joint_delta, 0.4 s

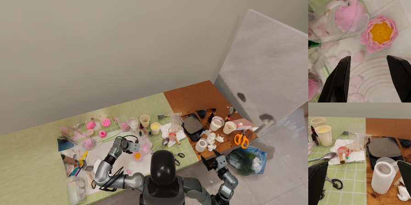R joints 10 -40 -90 -42 53 72 69, 176 -268 236, 87 42 -24, 43 -90 -2, 82. L joints -104 110 -86 -23 -30 10 -72, 227 210 133, 14 -31 -94, -97 16 -19, 45. Camera -110 37 1085, 62 3 -78, 4 -100 -1

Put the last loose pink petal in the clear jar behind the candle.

L468554294575575238510501
